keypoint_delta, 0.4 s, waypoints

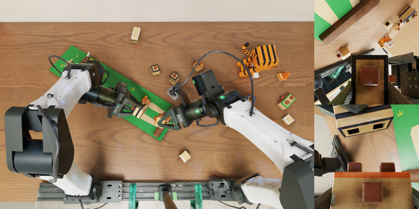R 29 634 161, -82 55 -15, 43 77 48, 64. L -64 639 205, 85 50 -18, 50 -64 59, 31. Camera 784, 0 95 33, 100 0 0

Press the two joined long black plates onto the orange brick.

R496506497518527511481466470 L507505492491502477524461511
